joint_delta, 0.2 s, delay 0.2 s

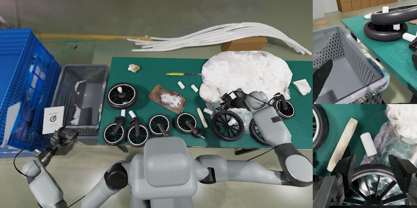R joints -45 -28 8 104 70 -41 -51, 401 -422 162, 29 23 -93, 63 -78 0, 49. L joints 122 -42 -98 -85 -58 3 74, 302 567 147, 83 -49 -27, -51 -86 0, 100. Camera -27 39 1182, 42 -3 -91, -5 -100 0

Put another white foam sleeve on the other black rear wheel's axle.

R156373709448545516527501
